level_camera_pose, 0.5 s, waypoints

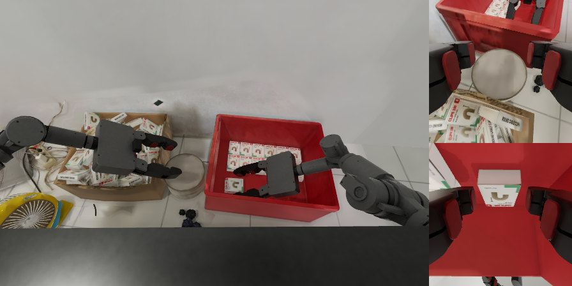R 102 927 389, -75 66 7, -9 0 -100, 106. L -170 716 413, 71 68 19, 19 7 -98, 106. Base. Camera 968, -1 83 56, 100 1 0
R526732347425566507491500400106 L458679353571568519519507402106 B500500500

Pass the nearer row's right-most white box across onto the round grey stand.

R525731347424565506492500400106 L458679353571567519519507402106
